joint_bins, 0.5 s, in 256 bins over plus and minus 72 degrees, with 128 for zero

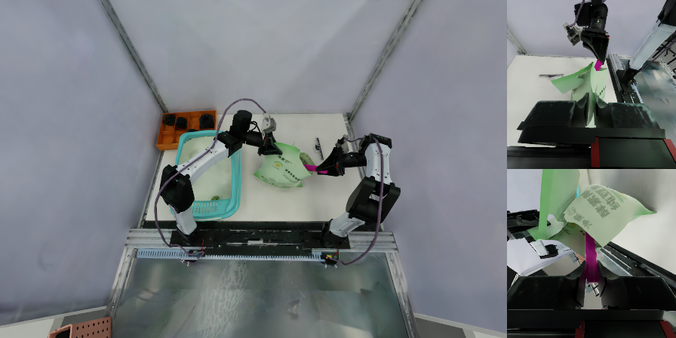R joints -22 93 79 -92 -58 -13, 244 -257 235, 20 84 -51, -21 -47 -86, 20. L joints -36 104 91 -10 60 13, 304 -89 290, -12 -97 -19, -99 10 13, 10. Camera -162 -7 970, 49 3 -87, 2 -100 -3

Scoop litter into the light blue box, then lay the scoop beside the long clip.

117 106 126 127 130 153 0 131 126 121 138 131 123 1
